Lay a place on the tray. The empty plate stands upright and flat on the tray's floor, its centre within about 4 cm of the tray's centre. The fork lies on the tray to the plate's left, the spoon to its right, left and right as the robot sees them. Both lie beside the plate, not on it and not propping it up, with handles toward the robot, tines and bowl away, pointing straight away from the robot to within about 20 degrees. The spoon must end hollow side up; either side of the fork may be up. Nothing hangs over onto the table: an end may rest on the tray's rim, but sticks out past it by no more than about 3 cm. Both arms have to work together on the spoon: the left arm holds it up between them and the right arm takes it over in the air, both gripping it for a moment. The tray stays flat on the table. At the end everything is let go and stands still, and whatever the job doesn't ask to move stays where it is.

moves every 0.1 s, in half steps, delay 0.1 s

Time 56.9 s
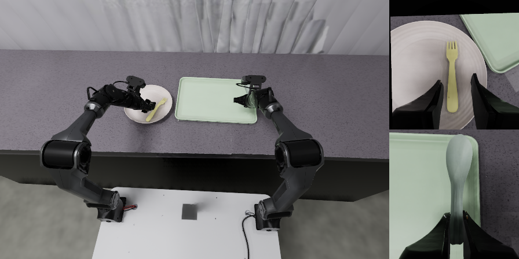C559 R560689400503583555600500494014 L451684392542580543584484448043

hold
hold
R501510502 L503516505
R501522504 L507532511500498500500
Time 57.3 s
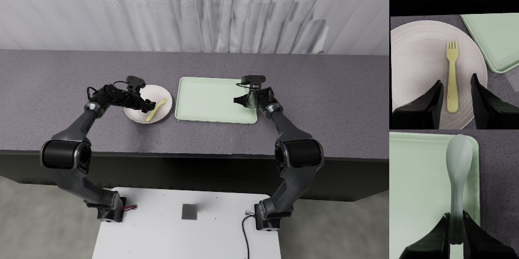C559 R560689400503583556600500494014 L451684392542580544584484449043

R502536506500498500490 L512554515
R502546508 L517564518501498498500
R503548505 L520560513
R503544505 L519552509
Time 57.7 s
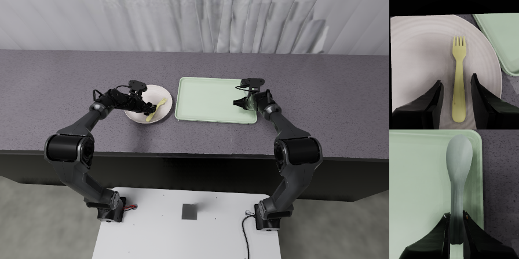C559 R560695400502583556600500495014 L451695395540580544586483452043

R503532503 L516536504
R501524504 L513524501
R501512502 L512512497
R502506501 L513510493
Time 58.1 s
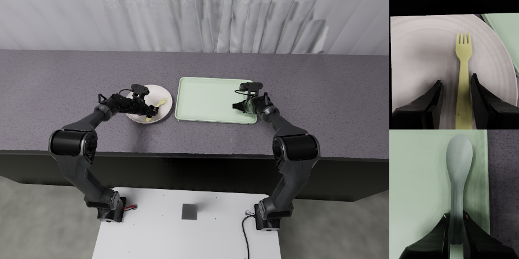C559 R560700401502583556600500496014 L452699397541578547586484452043

L512510491
L512510489
R502502499500500500514 L512510489496504501460
R502502499500500500508 L512510489496504501460
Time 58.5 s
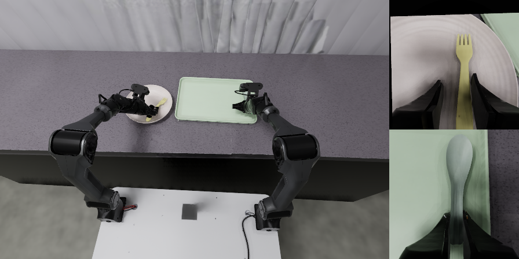C559 R560700401502583556600500496020 L452699397540578547586485452022

R502502499500500500505 L512508489496504499472
L510506489496504499485
L510506489496504499485
L510506489496504499485
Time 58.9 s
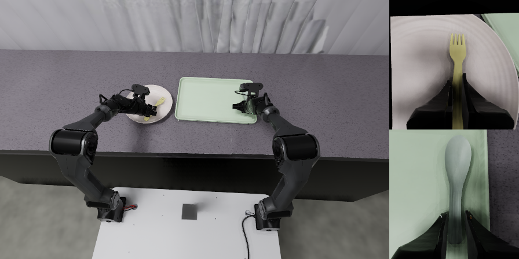C559 R560700401502583556600500496023 L452699397540578547586485451016

L508506490
L508506492
L504504493
L504504493
L503504495
L503504495
L503504495
L503504495
L503504495
L501504496
L501504496
L501502496
L501502496
L501504496
L501504498
L501504496
L501502498
L501502498
R499486498 L501486496
R500474494 L501470496
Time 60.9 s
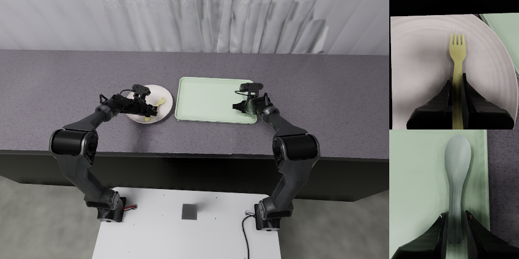C559 R560700400502583556600500496023 L453699396541579545586483451016

R499450488502500499508 L501444498
R500426484506500500508 L499418504
R507410473514500498506 L507394519511496501490
R515406461518500499500 L515376535516492500490
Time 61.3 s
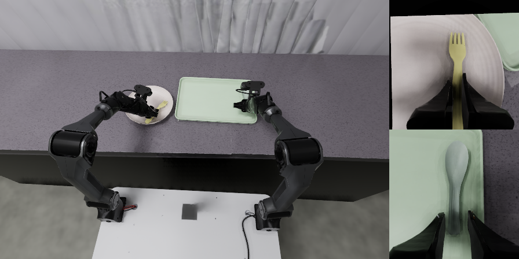C559 R560692398502581558600500496030 L456695391542583536584480449016

R536418439518504499500 L535386547515484502490
R554434422516506498500 L551402551510476508490
R565446410514506498500 L569432556508462514490
R571452407512506497500 L578458562509450518490
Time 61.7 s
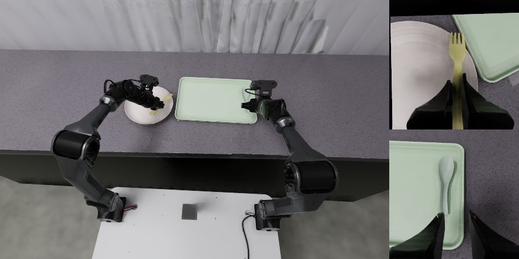C559 R570678384505574567600500493031 L467686395529589536590487458016

R562462420510504497500 L582470567519444516490
R551472433508504498500 L579468574530446511490
R527488462 L564458572536456503490
R510500485 L551448567539468498490
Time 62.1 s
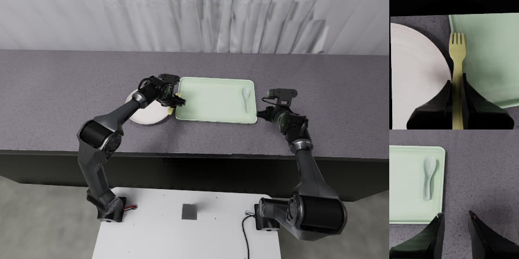C559 R577672374507570571600499491031 L479692399508591541598500482016

R500506500 L539440560538478494490
R499510504 L534434557537484492490
R499510504 L526432553537490490490
R499510504 L521430548535494491490
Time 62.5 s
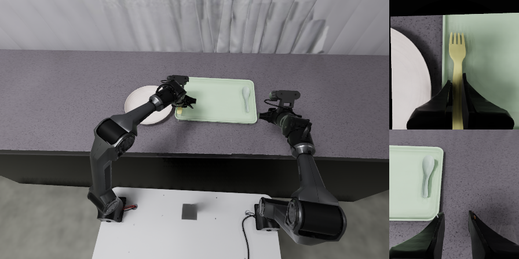C559 R578671373507570571600499491031 L485694402501588548600503493016

R499508504 L512428544531498492490
R499508504 L509424543529500490490
R501506502 L505422542529502490490
L504424540527504491490
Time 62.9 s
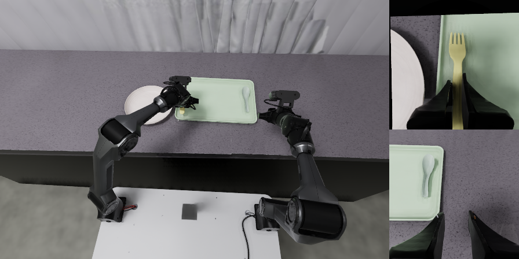C559 R578673374507571570600500491031 L486694403499587550600503496016

L502424541527504491490
L502424541527504491490
L503434534525504491490
L502450524517502493490
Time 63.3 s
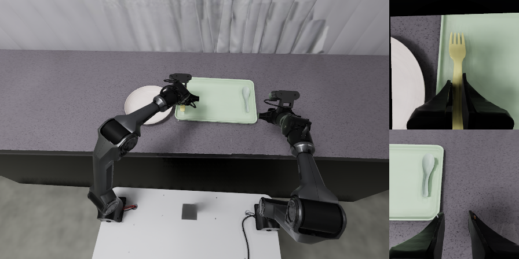C559 R578673374507571570600500491031 L487689406502583556600502494016

L500470515509502496490
L498486507
L497496503
hold
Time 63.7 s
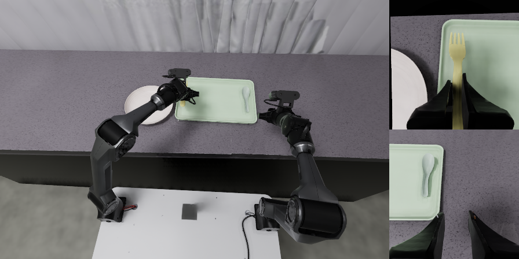C559 R578673374507571570600500491031 L487685408503580559600500494016

hold
hold
hold
L503516505
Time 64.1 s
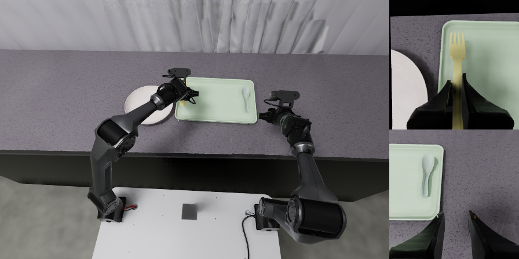C559 R578673374507571570600500491031 L487685408504580560600500493016

L507528513
L512546522500502500490
L515564527499504502490
L512568524
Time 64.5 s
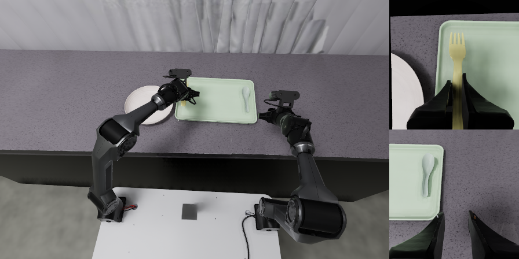C559 R578673374507571570600500491031 L489691411505580560600500491016

L509564518
L504548509
L501540504
L498528501
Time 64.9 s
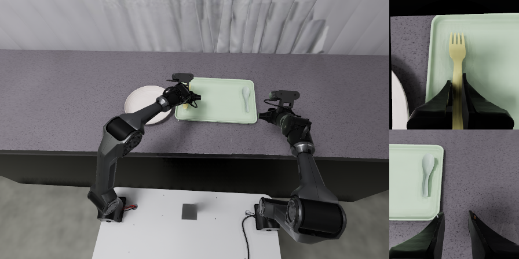C559 R578673374507571570600500491031 L490697413506580560600500491016

L498520499
L496516499
L496514499
L496514499498500501514
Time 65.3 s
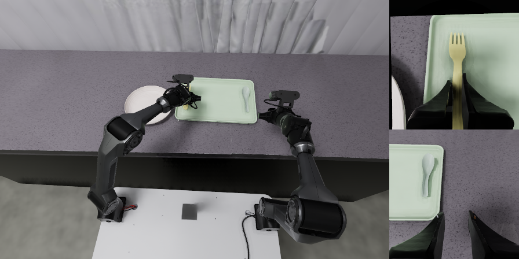C559 R578673374507571570600500491031 L490697413506580560600500491017

L495514497498500501509
L498512499498500501506
L499508498
L500504500
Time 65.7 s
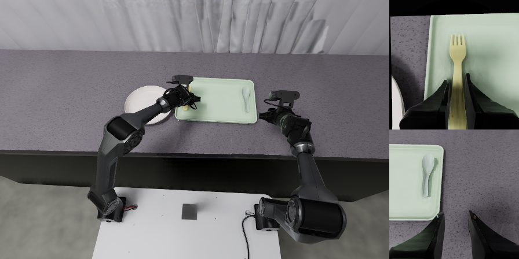C559 R578673374507571570600500491031 L490699413506580560600500491025

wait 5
L499486496
L498472492
L496448485504500501508
L496424478508500500508
L489414468513506503506
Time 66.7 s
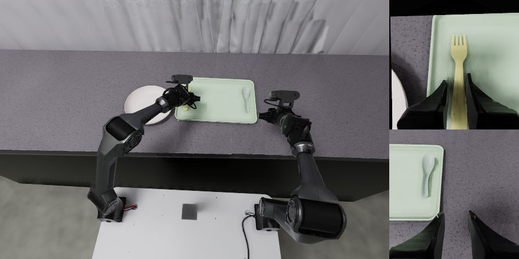C559 R578673374507571570600500491031 L489694412505579561600500491032

L486420456515512509500
L474448439511528520500
L463470431508540529500
L455490425503552536500
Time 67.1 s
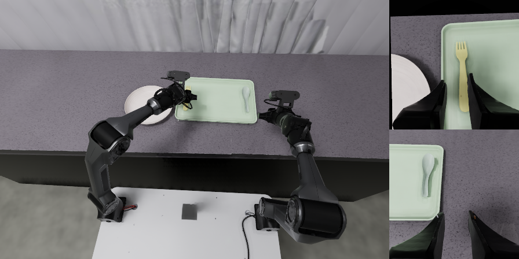C559 R578673374507571570600500491031 L484684404507576565598508481033

L454500425502558539500
L453506423500560539500
L451512424498558540500
L452514426498556540500
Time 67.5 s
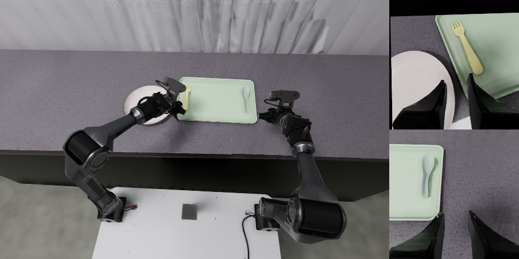C559 R578673374507571570600500491031 L475683391511578562581528449033

L454516425496556538500
L461518438496548532500
L470518448495540528500
L486518469494524516500
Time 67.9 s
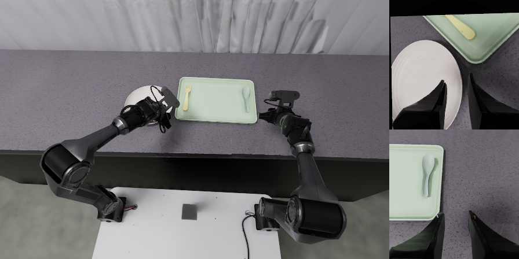C559 R578673374507571570600500491031 L467683380513580558557542429033

L495518483494512508500
L500520492492502502500
L503520495492500500500
L505520495492498500500
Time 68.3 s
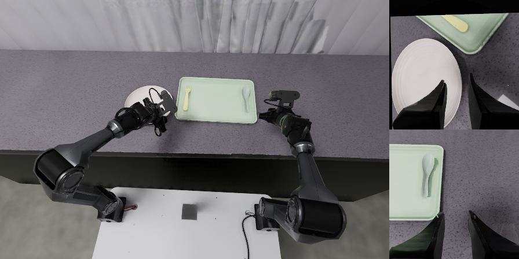C559 R578673374507571570600500491031 L465683378514581558551544426033

L505520495492498500500
L503518497494498502500
L503516497
L504512499
